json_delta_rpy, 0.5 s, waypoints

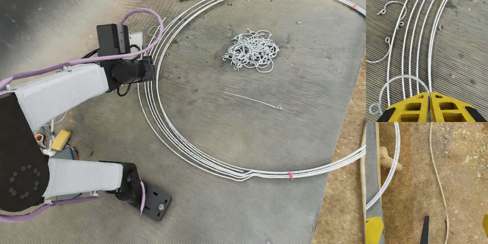R 276 -336 306, 46 0 -89, -1 -100 0, 94. L 323 428 94, 59 30 -75, 44 -90 -1, 1. Camera 53 14 568, 29 40 -87, 47 -85 -24

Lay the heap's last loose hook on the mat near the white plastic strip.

{"right": {"position": {"x": 0.0, "y": 0.3, "z": 0.1}, "rotation": {"roll": 0.1, "pitch": 0.0, "yaw": 0.1}}, "left": {"position": {"x": -111.6, "y": 104.8, "z": -9.9}, "rotation": {"roll": -1.0, "pitch": 0.4, "yaw": 8.0}, "grip": 0.00}}
